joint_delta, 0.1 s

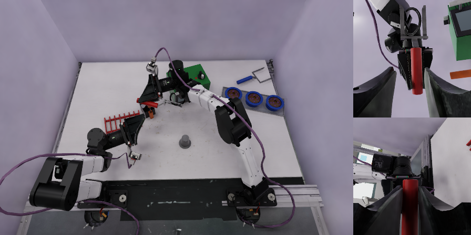R joints 35 133 107 13 -70 57, 351 144 215, -25 96 -8, 37 2 -93, 20. L joints -9 74 8 72 60 101, 266 135 200, 36 -93 6, 31 6 -95, 42. Camera -168 3 941, 51 0 -86, -1 -100 0

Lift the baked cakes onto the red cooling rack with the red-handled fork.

R499473496505478516480 L482518531510488514501
